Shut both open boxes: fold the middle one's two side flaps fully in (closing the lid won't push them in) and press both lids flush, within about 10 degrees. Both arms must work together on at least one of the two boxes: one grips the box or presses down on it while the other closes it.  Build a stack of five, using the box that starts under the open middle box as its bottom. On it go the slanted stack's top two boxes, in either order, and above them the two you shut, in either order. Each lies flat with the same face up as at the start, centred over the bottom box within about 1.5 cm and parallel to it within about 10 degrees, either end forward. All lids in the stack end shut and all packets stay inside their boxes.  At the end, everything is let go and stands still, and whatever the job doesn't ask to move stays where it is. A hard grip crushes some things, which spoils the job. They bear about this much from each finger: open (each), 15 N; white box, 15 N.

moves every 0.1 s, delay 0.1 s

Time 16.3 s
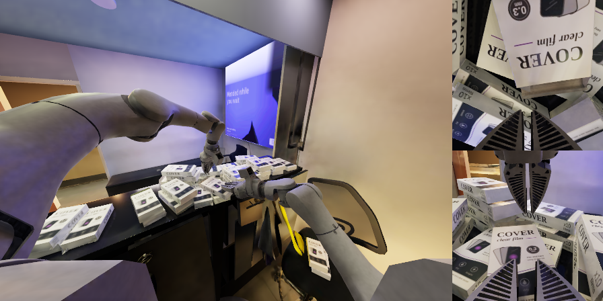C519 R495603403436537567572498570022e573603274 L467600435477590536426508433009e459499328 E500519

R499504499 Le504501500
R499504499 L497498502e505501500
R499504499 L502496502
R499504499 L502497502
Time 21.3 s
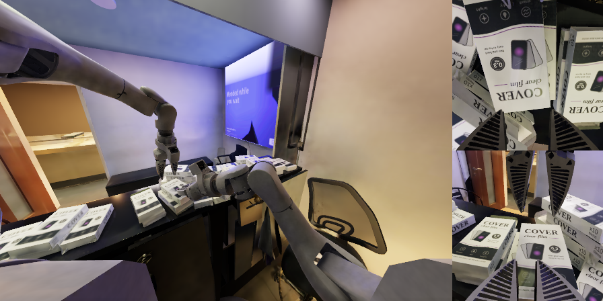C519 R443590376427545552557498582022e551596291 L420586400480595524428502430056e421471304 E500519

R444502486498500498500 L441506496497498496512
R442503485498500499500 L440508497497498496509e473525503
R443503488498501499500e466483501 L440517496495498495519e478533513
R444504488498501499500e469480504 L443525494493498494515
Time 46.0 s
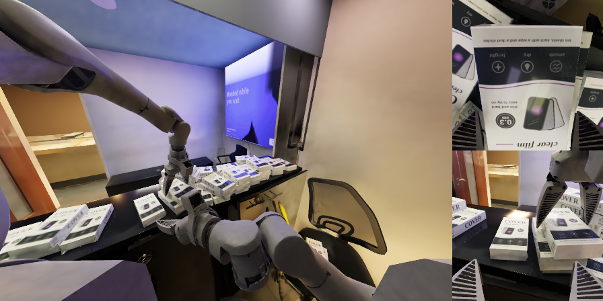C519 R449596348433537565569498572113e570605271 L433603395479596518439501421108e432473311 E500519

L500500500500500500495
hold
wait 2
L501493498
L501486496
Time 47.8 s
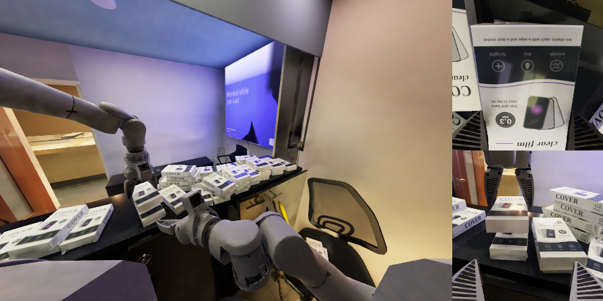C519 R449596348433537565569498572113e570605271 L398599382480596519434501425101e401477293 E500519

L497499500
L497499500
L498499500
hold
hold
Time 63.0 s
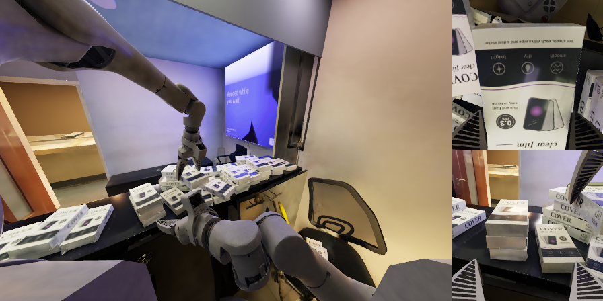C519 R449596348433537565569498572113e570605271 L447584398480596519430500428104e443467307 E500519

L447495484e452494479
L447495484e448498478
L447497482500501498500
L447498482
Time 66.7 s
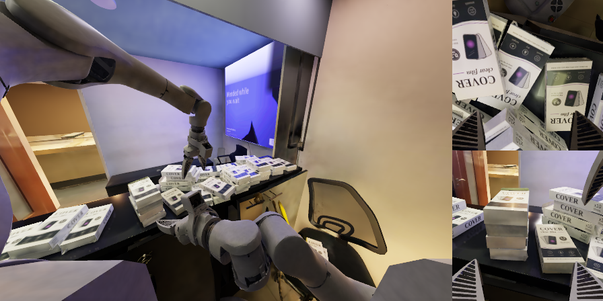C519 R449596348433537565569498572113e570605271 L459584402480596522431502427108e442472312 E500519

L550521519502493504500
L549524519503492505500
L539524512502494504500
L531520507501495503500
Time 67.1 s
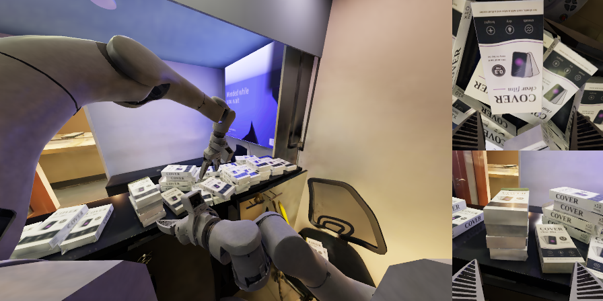C519 R449596348433537565569498572113e570605271 L476590411473593524439502421108e463482318 E500519

L516512501499497501500e525519503
L509508497
L504502498
L504500499
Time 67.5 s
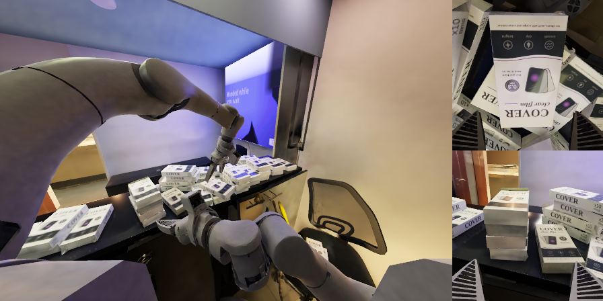C519 R449596348433537565569498572113e570605271 L481594412470592523442501419108e472488319 E500519

L503501499
L503501498
L502501498
hold
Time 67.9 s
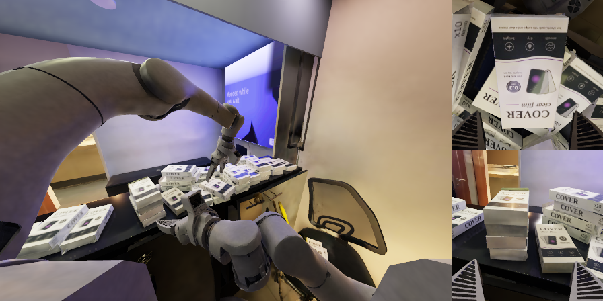C519 R449596348433537565569498572113e570605271 L482594412470593523442502419108e472489319 E500519

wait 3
L500508500
L500517499
L499527499
L498532498
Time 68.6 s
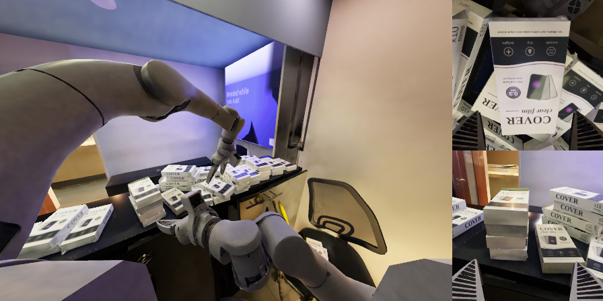C519 R449596348433537565569498572113e570605271 L483598412471593523441502419108e473490320 E500519

L498530499
L498525499
L498517500
L497512501
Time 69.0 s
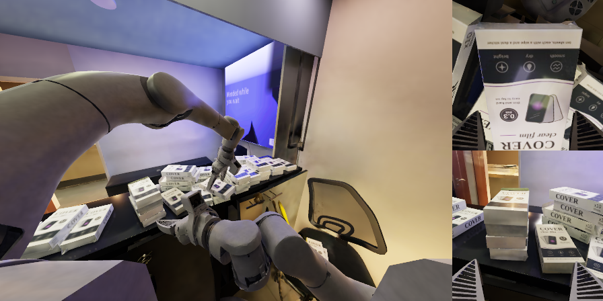C519 R449596348433537565569498572113e570605271 L483608411471593523441501419108e473494322 E500519

L497506502
L497503502e505502499
L497501503e505501499
L501498502
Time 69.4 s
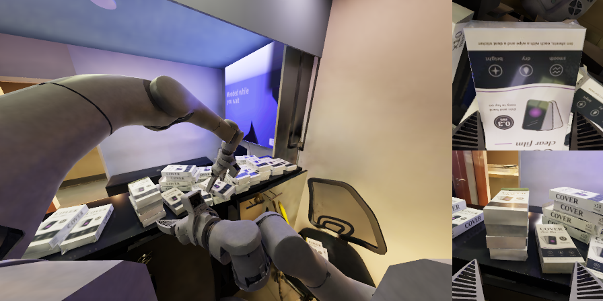C519 R449596348433537565569498572113e570605271 L482610411470593522442501419108e474495322 E500519

L501498502
hold
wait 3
L500500501500500500489
L500501500500500500489
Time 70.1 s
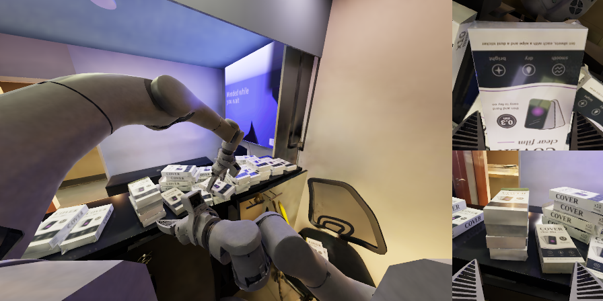C519 R449596348433537565569498572113e570605271 L482610411470593523442501419106e474495322 E500519

L500501499500500501494
hold
hold
L499501499
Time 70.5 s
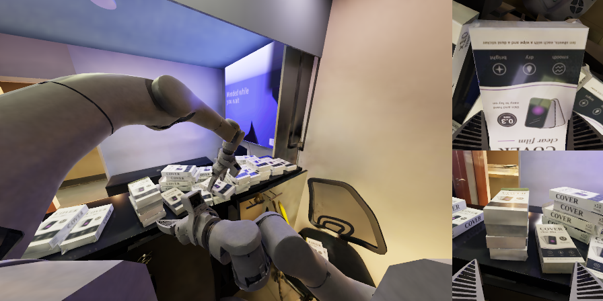C519 R449596348433537565569498572113e570605271 L483610412470593523441501419099e475495322 E500519

L499494499
L499486499
L500468499
L500454499
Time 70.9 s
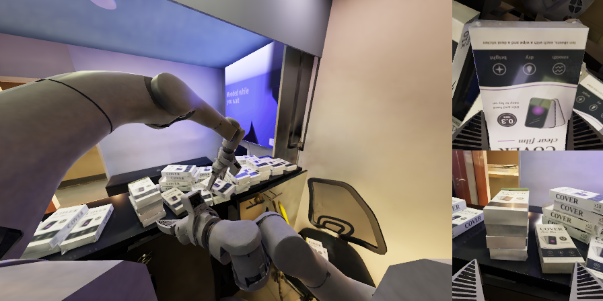C519 R449596348433537565569498572113e570605271 L482606411469592523441501419099e475493321 E500519

L495444498
L490441497
L473454492501501499500
L458467487501503499500
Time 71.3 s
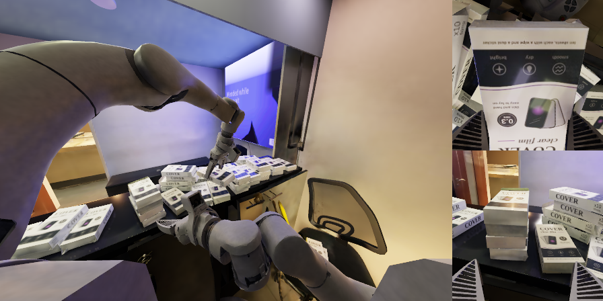C519 R449596348433537565569498572113e570605271 L481589410469592523441500419099e473484317 E500519

L446481485
L444489486501502500500e464469481
L443495485500503500500
L445494484500504500500
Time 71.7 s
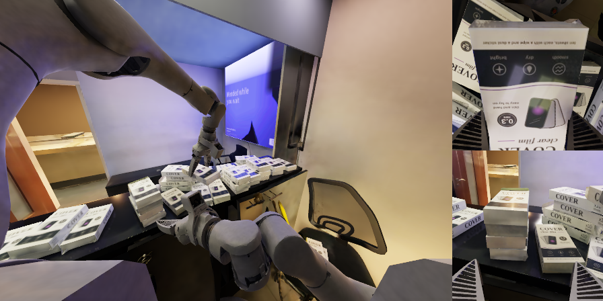C519 R449596348433537565569498572113e570605271 L459582403471593524438501422099e457469309 E500519

L446495484501503499500
L446496484501503499500
L446496484500503499500
L447496484500503499500
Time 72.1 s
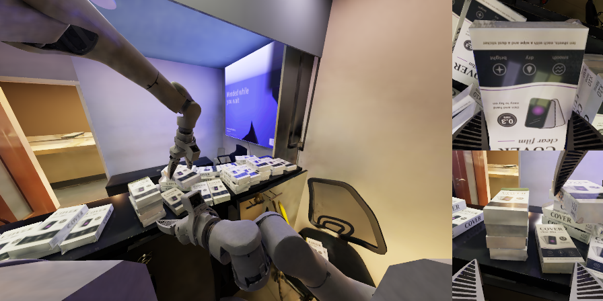C519 R449596348433537565569498572113e570605271 L437581397472592525434501425099e441463302 E500519

L448497484501503499500e445499479
L448497484501503499500e439505477
L447500482500502498500
L447500482500502499500
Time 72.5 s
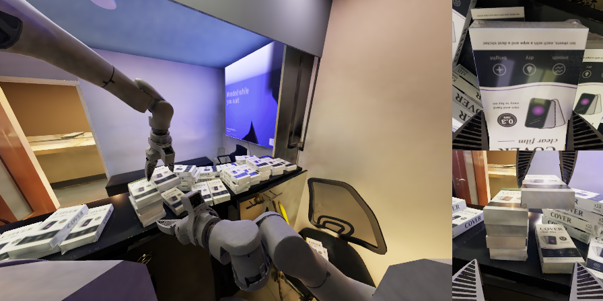C519 R449596348433537565569498572113e570605271 L414581391473592527431500428099e423463294 E500519

L457499487501503499500e454515477
L464500490e454520479
L483509490
L498512492
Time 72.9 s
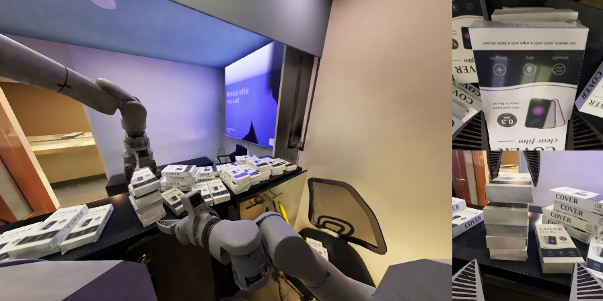C519 R449596348433537565569498572113e570605271 L398582385474592528429501430099e407467286 E500519

L505509495e485512497
L503507497e483514497
L502507497
L499504498
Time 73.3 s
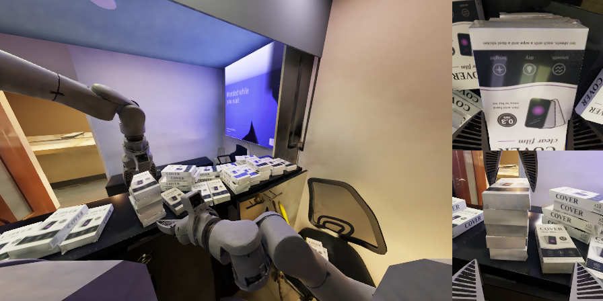C519 R449596348433537565569498572113e570605271 L399585384474592529428502430099e402471285 E500519

L499503498
L499502498
L499502498
L499502498
L499502498
L499502498
L499502498
L499502498
L499502498
L499502498
L499502498
L499502498499500500510
L499502498499500500510
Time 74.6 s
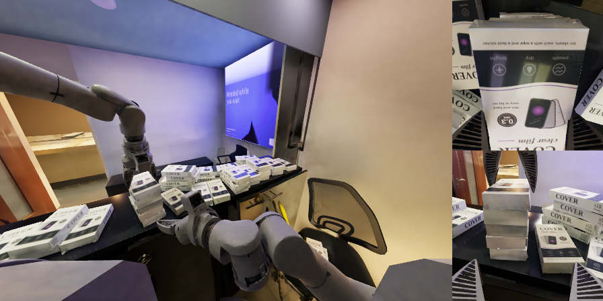C519 R449596348433537565569498572113e570605271 L399585384474592529429502430100e401471285 E500519

L499502498499500500507
hold
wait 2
L500492500
L500483500
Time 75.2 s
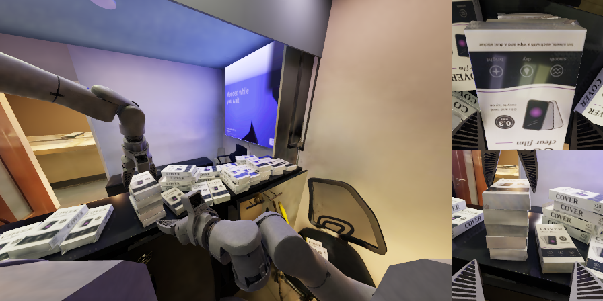C519 R449596348433537565569498572113e570605271 L399585383474593528429501430108e401471284 E500519

L502468500
L503459498
L503463497e499493486
L503472495e499494487
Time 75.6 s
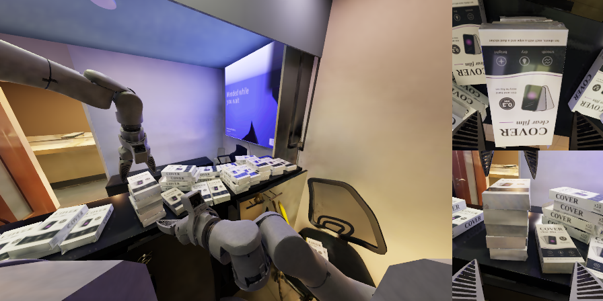C519 R449596348433537565569498572113e570605271 L400574382474593527429501430108e402469281 E500519

L502486497
L501494499
hold
hold
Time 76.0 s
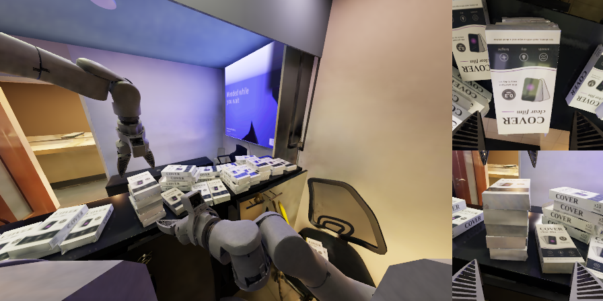C519 R449596348433537565569498572113e570605271 L400569381475593528429501430108e402468279 E500519

hold
hold
hold
hold
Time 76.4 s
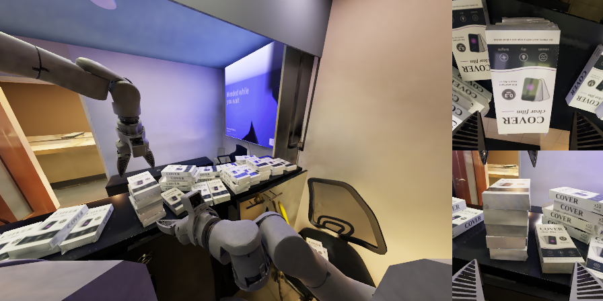C519 R449596348433537565569498572113e570605271 L400569380474593528428501430108e402467279 E500519

hold
hold
hold
hold
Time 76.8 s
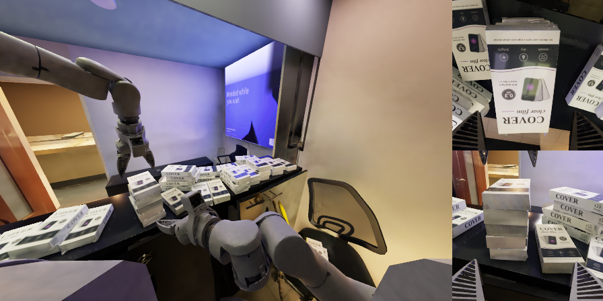C519 R449596348433537565569498572113e570605271 L400569380474593528428501430108e402467279 E500519

hold
hold
hold
hold
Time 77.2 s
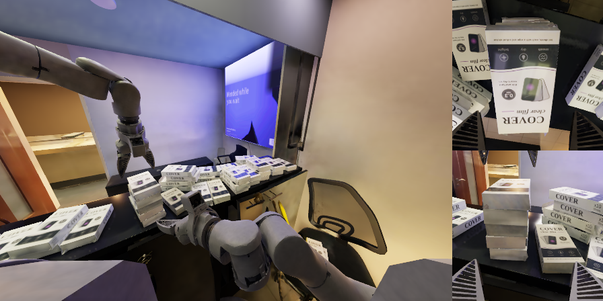C519 R449596348433537565569498572113e570605271 L400569380474593528428501430108e402467279 E500519

done
